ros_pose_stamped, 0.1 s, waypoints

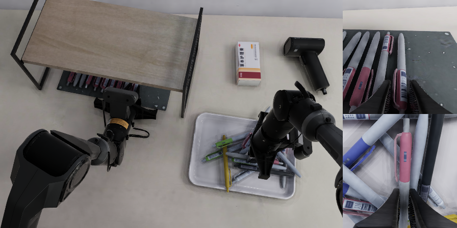R 311 -190 35, -17 13 -98, -98 9 18, 9. L 485 123 16, 92 -15 -37, -16 -99 0, 20. Camera 81 0 877, 37 2 -93, 5 -100 0
right_pose: {position: {x: 0.3114, y: -0.1905, z: 0.0350}, orientation: {x: 0.668, y: -0.736, z: -0.106, w: 0.017}}
right_gripper: {position: 0.0094}
left_pose: {position: {x: 0.4855, y: 0.1232, z: 0.0157}, orientation: {x: 0.826, y: -0.067, z: 0.558, w: 0.046}}
left_gripper: {position: 0.0198}

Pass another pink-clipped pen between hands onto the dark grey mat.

right_pose: {position: {x: 0.3134, y: -0.1874, z: 0.0884}, orientation: {x: 0.697, y: -0.712, z: -0.075, w: -0.021}}
right_gripper: {position: 0.0000}
left_pose: {position: {x: 0.4188, y: 0.1262, z: 0.0435}, orientation: {x: 0.828, y: -0.066, z: 0.554, w: 0.044}}
left_gripper: {position: 0.0194}
